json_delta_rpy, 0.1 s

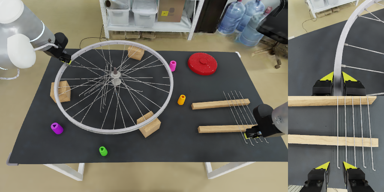R 394 -456 75, 12 1 -99, 8 -100 0, 25. L 797 388 84, 32 -13 -94, -39 -92 0, 14. Camera 150 15 722, 56 -4 -83, -1 -100 4

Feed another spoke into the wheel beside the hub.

{"right": {"position": {"x": -0.9, "y": -0.9, "z": -0.6}, "grip": 0.30}, "left": {"grip": 0.00}}
